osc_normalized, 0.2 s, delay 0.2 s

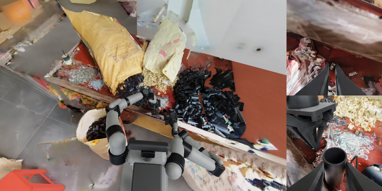R 396 -138 43, 84 50 -20, 51 -86 0, 31. L 450 -48 11, 1 -9 -100, -2 100 -9, 9. Camera -163 20 1174, 53 3 -85, 7 -100 1

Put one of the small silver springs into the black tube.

[0.000, 0.000, 0.000, 0.000, 0.000, 0.000, 0.44, 0.004, 0.003, 0.009, 0.000, -0.002, 0.009, 1.00]
